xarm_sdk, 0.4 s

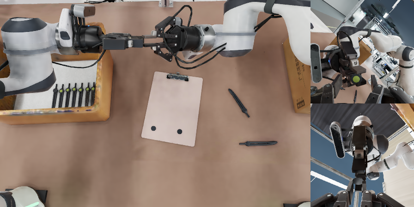R 495 43 355, -37 83 43, -71 5 -70, 20. L 496 62 352, 2 -100 -8, -70 -7 71, 57. Camera 134 -24 853, 33 7 -94, 4 -100 -6
right.set_servo_cartesian([495.5, 43.1, 354.5, -58.7, 34.6, 43.0])
right.set_gripper_position(191)
left.set_servo_cartesian([495.5, 62.3, 352.0, 96.8, -44.5, -3.8])
left.set_gripper_position(545)

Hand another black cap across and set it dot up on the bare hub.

right.set_servo_cartesian([493.7, 42.2, 353.3, -58.9, 34.8, 42.8])
right.set_gripper_position(0)
left.set_servo_cartesian([492.9, 63.8, 353.8, 96.7, -44.4, -3.8])
left.set_gripper_position(540)
